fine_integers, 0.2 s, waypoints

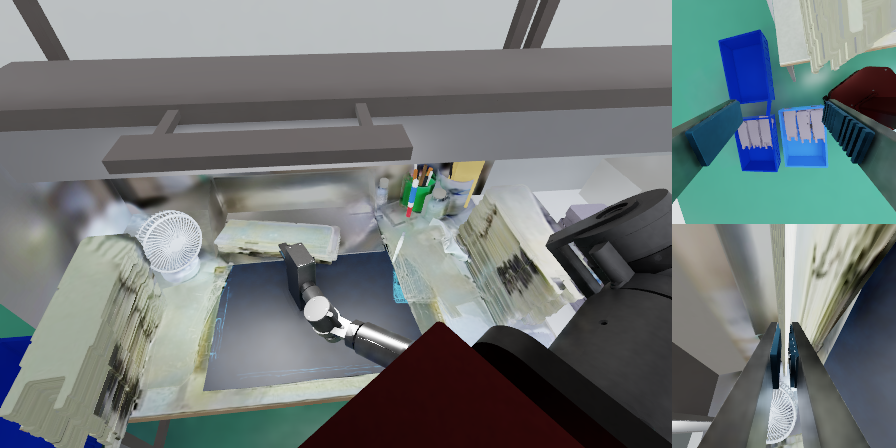R 573 -298 71, 97 -19 -18, -15 14 -98, 6. L 404 375 338, 29 -3 -96, -64 -75 -17, 74. Base. Head -39 45. Camera 39 -48 739, 55 -45 -71, -63 -78 0
57289,-29787,7138,-11338,15368,-11784,596,40428,37497,33828,-28353,10798,-4372,7400,0,0,0,-6795,7857

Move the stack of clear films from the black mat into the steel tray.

57286,-29796,7124,-11357,15367,-11786,0,40441,37499,33719,-28261,10845,-4427,7400,-1,0,-11,-6788,7838
